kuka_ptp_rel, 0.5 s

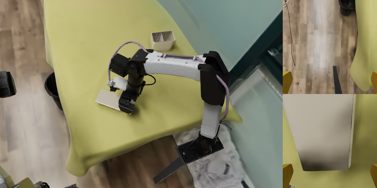R joints 39 112 85 -64 0 -9, 275 -79 60, -3 -1 -100, 75 -66 -1, 94. L joints 14 78 97 -85 6 12, 274 360 295, 43 1 -90, 2 -100 -1, 94. Camera -106 176 780, 45 -36 -82, -37 -91 19

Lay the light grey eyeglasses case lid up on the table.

R: PTP_REL {A1 0.96, A2 2.58, A3 1.41, A4 0.13, A5 0.24, A6 -0.82}
